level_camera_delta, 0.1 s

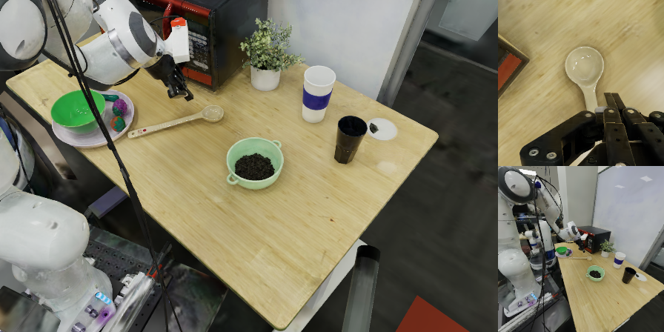R -173 747 823, 43 90 11, 12 6 -99, 3. Camera 873, 0 79 61, 100 0 0

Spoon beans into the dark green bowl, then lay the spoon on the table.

R478520502499490488541
